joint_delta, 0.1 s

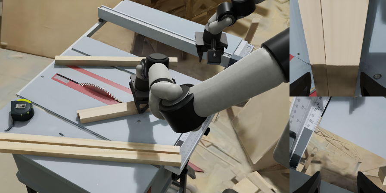R joints -67 56 -83 -120 -19 23 -65, 370 -122 101, 5 -2 -100, 81 59 3, 39. L joints -52 39 -70 -94 -35 13 -70, 465 127 21, 10 11 -99, -78 63 -1, 52. Camera -40 770 931, 41 -55 -73, -79 -61 1

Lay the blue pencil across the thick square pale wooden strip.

R500458514553460408487491 L464536504451536507476500
